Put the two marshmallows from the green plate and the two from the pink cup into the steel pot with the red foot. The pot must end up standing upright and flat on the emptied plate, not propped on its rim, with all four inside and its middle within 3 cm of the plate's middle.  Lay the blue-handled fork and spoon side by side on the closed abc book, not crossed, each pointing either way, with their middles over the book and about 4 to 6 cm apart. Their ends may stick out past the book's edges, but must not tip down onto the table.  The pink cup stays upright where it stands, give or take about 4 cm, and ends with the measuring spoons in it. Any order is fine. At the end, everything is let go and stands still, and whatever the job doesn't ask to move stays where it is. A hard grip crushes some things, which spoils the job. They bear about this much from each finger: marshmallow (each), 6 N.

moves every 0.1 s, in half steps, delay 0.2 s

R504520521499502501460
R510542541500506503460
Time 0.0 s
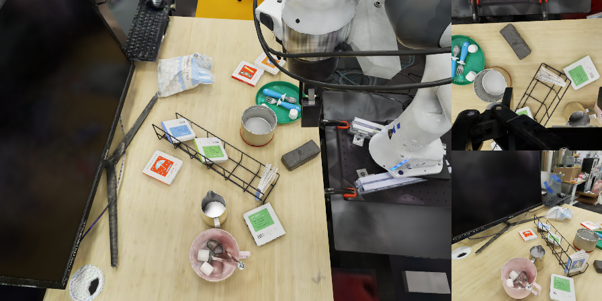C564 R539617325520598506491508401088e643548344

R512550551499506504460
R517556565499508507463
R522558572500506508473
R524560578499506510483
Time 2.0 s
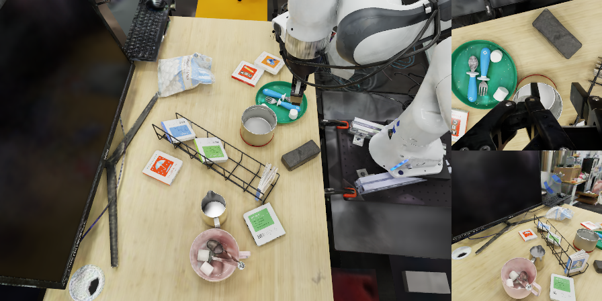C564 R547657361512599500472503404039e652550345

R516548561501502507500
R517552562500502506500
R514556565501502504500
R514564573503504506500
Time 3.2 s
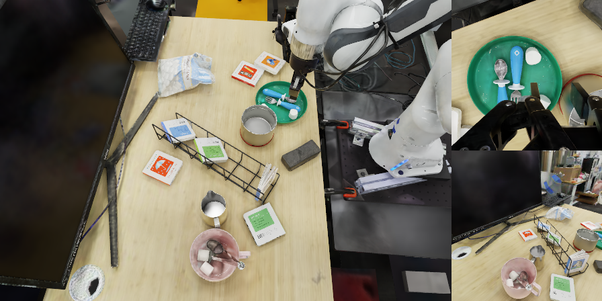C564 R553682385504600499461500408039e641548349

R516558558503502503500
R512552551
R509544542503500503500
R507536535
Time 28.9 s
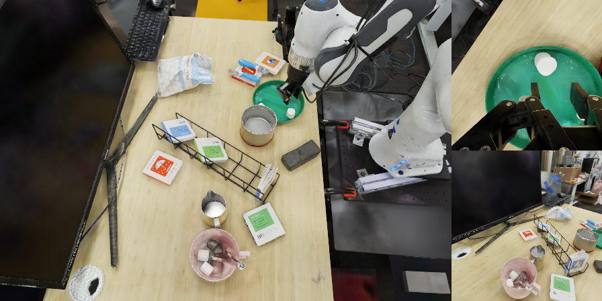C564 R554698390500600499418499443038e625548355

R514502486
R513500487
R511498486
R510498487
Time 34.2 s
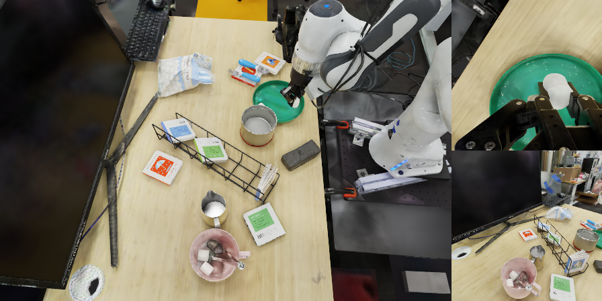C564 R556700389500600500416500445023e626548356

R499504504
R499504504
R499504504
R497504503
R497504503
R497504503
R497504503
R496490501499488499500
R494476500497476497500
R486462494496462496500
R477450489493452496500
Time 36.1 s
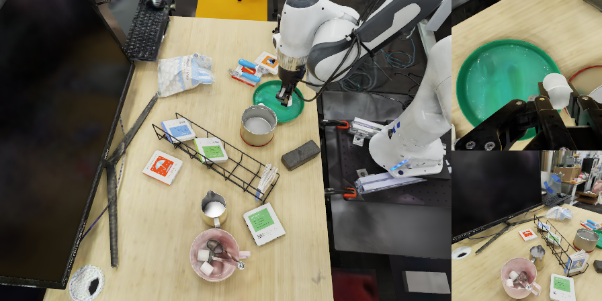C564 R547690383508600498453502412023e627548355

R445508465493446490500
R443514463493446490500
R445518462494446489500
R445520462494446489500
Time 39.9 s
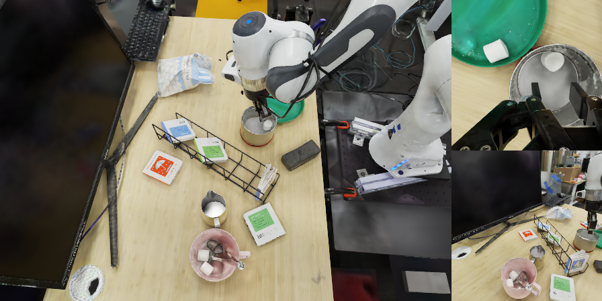C564 R527690373517598504531498405042e608552352

R541486592499480510500
R533528566499480510500
R521550544499480510500
R514562525499482510500
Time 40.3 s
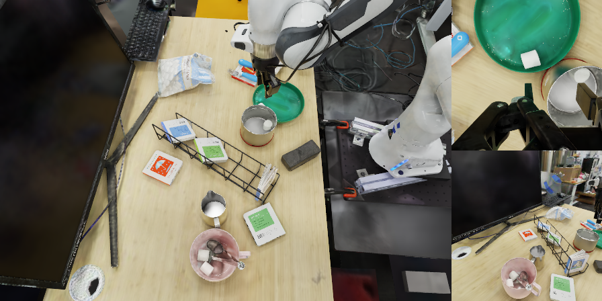C564 R530682388509600502540498408051e617549355

R509560517499486507500
R504554513497490506500
R501544513499492504500
R500536511499494504500
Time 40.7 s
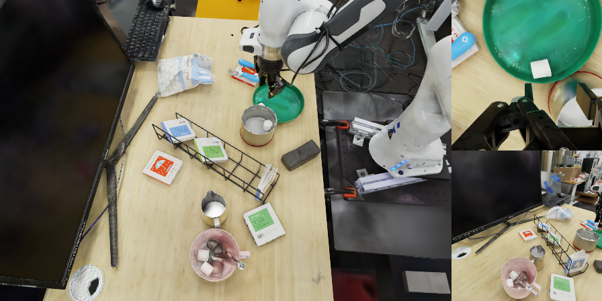C564 R533690392504600502548500412051e615550356

R500530508500494503500
R500524508
R500522506499496501500
R500520506
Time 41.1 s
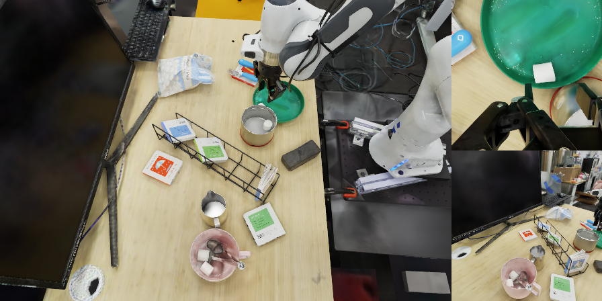C564 R533695393502600501550500414051e610551356

R500520506497496503500
R500516506
R500510506
R500506503
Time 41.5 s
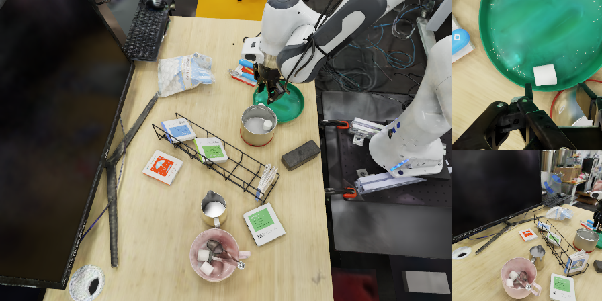C564 R533698393501600500552499414051e608552356

hold
hold
hold
R497526503500494500494
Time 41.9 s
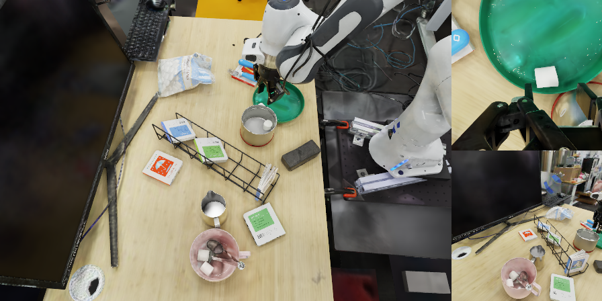C564 R533699394500600499552499415051e607552356

R496552504500488500494
R499566504501490499495
R499570504503494497500
R497560503
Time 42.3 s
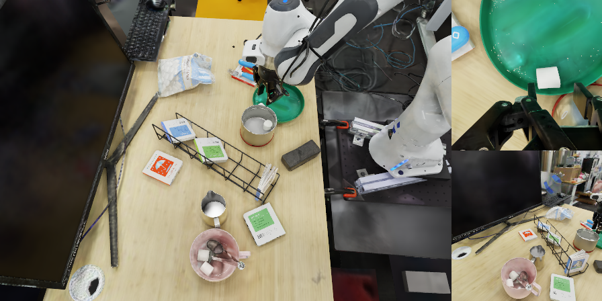C564 R533702394499600499555499416045e604553356

R494548503
R490534504
R487526504
R486520503
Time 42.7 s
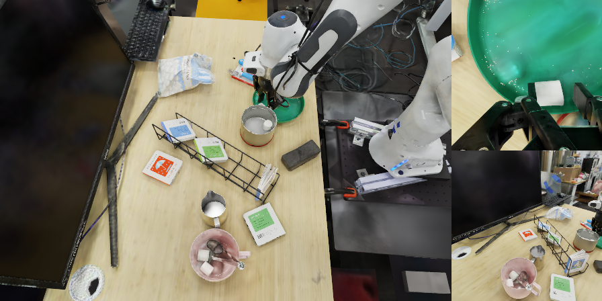C564 R534711394501600500556500417045e596557356

R486516503
R486510503
R487506501
R487502501
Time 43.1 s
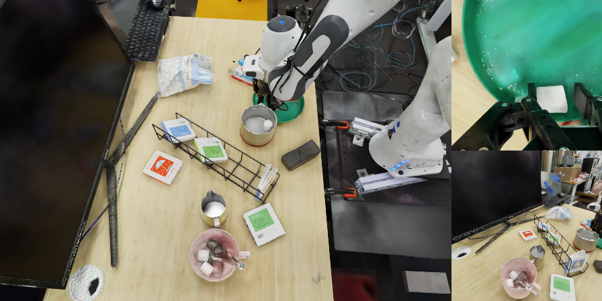C564 R534714394501600500556500417045e593558357

R487500501
R487500501499498501481
R489500503499498501481
R490502501499500501484
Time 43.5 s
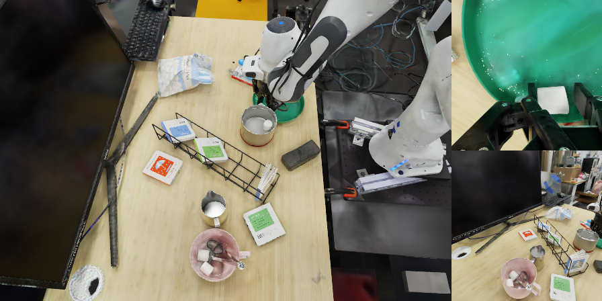C564 R534715394501600500556500417043e592559357

R496502501500500500494
hold
hold
R503476497
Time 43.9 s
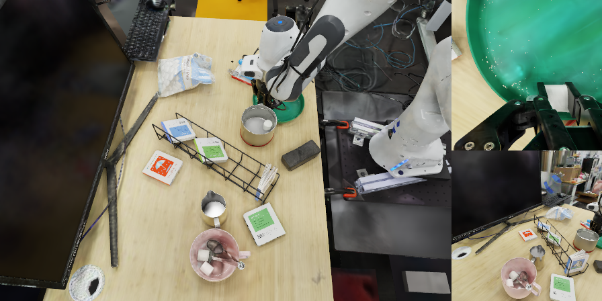C564 R532715395500600500557500418025e592559357

R506450497
R506412497
R508380494
R511394489
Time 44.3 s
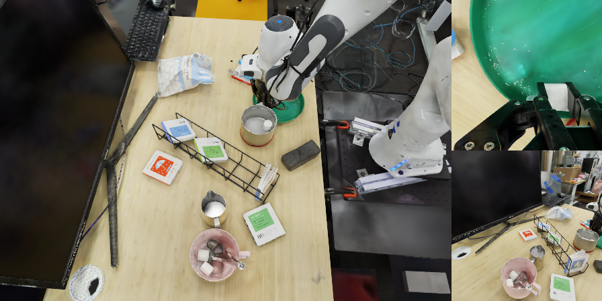C564 R532714395500600500557500418025e593558357

R514422486
R521456484
R527482484
R527492487500504494500
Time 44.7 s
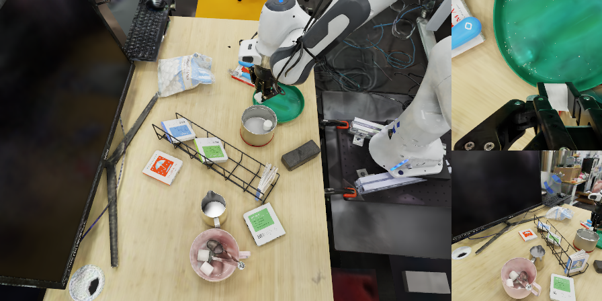C564 R530701396498600500558501419025e603554357

R525494489500504494500
R518490490
R513488493
R507490496
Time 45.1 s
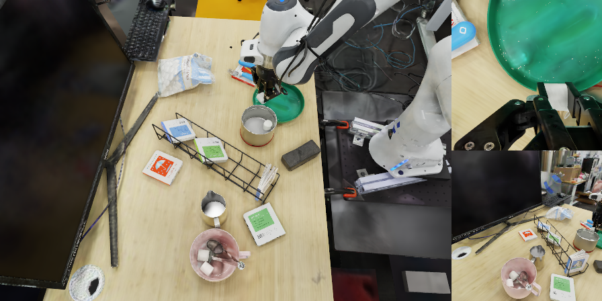C564 R532701395500600500558500418025e605553356

R501494499
hold
hold
R499504501
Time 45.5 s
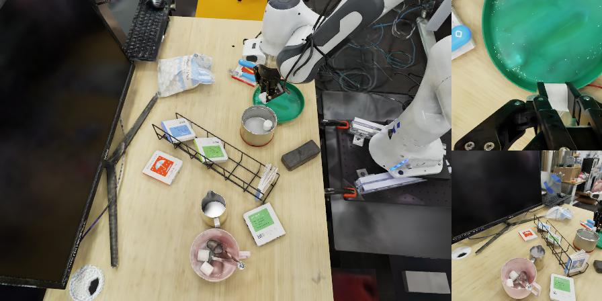C564 R533699394500600499557499418025e607552356

R499504501
R499504501
R499504501
R499504501
R499504501
R499504501
R499504501
R496472496500498500500
R493440490500496500500
R480414460500494500500
R467394434500494503500
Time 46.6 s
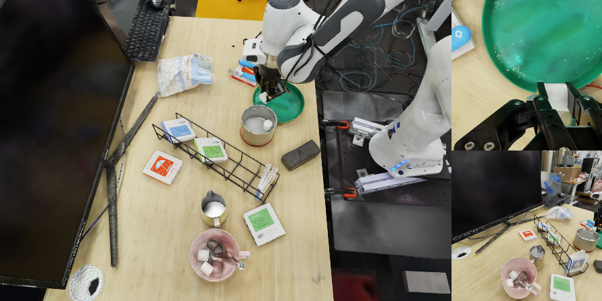C564 R533698394501600500557499418025e609552356

R461414411499494504500
R461444403499494504500
R467472408
R470508417500496500500
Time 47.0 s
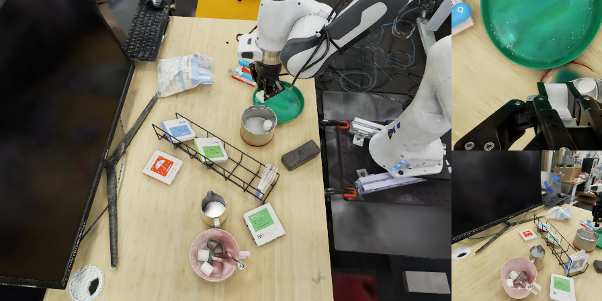C564 R529687385501600500560499420025e616550355

R471532424500496500500
R470546434
R472560452499496501500
R474564469
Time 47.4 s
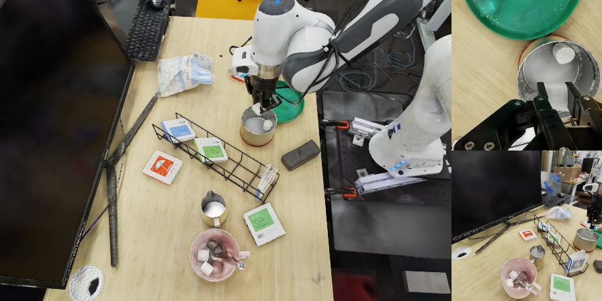C564 R525687372501600500562499422025e616550353

R479562482
R480554489
R479542490
R480532492
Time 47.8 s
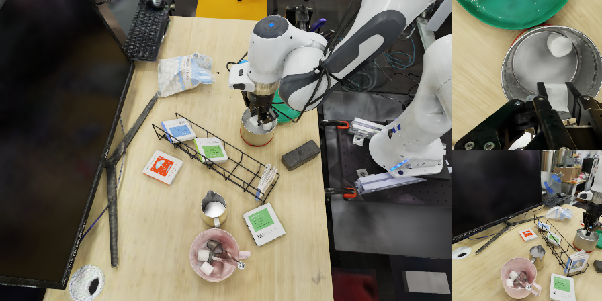C564 R524695368502600501563499422025e609551351

R479526493497498506500
R479524493497496506500
R480524494496496504500
R483518494496496504500
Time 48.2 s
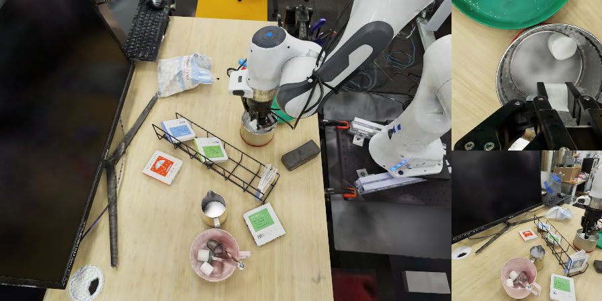C564 R524700367502600501562500422025e605553350

R482518496
R482516496
R482514496496498504511
R482510496497498503511
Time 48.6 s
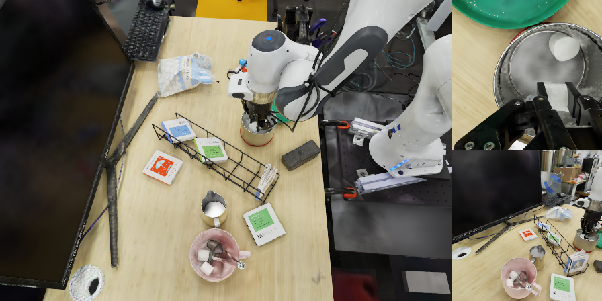C564 R524703367502600501563500422025e602554350

R480508497499496504508
R480504497497496506500
R482504496497496506500
R483504497
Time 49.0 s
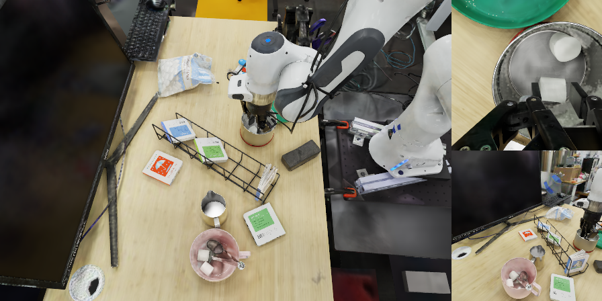C564 R524704367502600501563499422036e601554350

R486504497
R490504499
R494502500
hold
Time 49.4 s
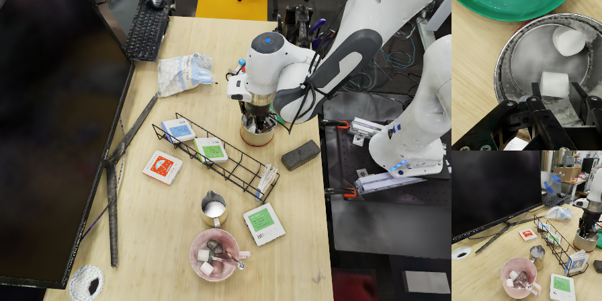C564 R522704366500600500564500423036e601554350

hold
hold
hold
hold
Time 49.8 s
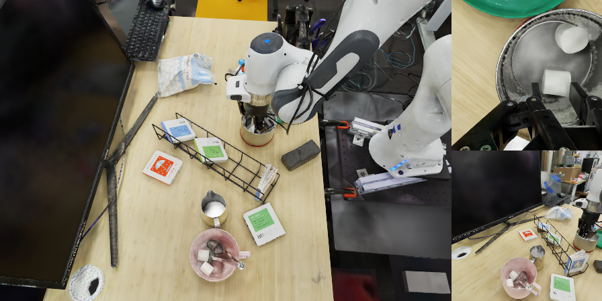C564 R521704366500600500564500423036e600555350

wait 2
R503464500
R503428500
R499394482499500501500
R500368463497498503500
R498386439496498504500
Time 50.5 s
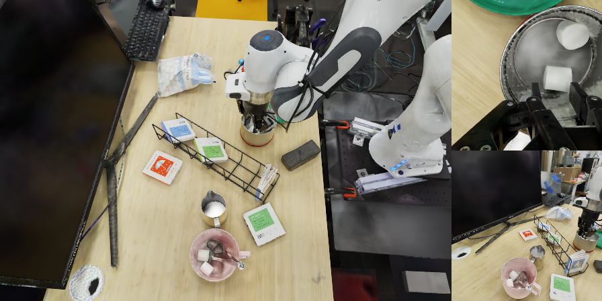C564 R520701366499600499564500423036e602554350

R498416419497496506500
R498448408497496503500
R507476431
R505488429497500500500
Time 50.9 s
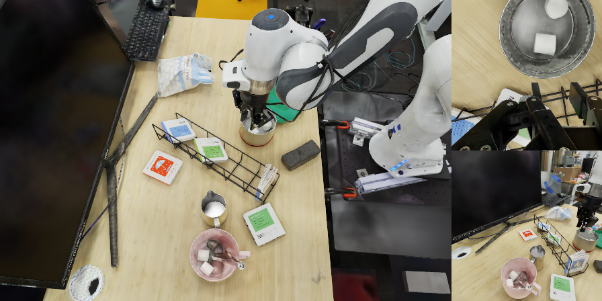C564 R516686358495600496567501426036e613550350

R501490425496502501500
R493488411496500504500
R493488428
R490488425496502504500
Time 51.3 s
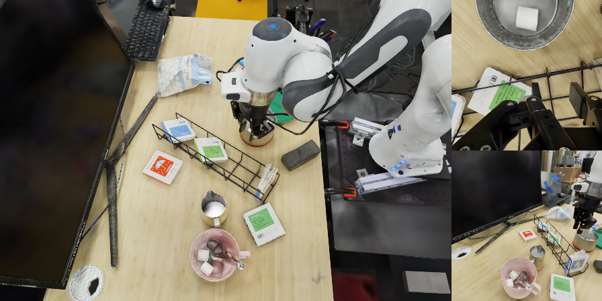C564 R515684347494600494570500428036e615550348

R486490421494502506500
R481492411493502507500
R486496429496502504500
R484500428496502504500
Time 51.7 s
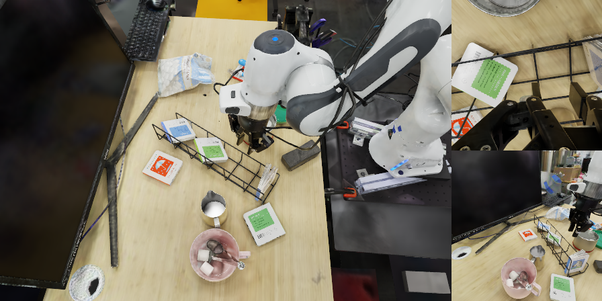C564 R513683336491599492571501430036e615550347

R480504424496502504500
R474508410494502506500
R478510428494502503500
R478512425494502503500
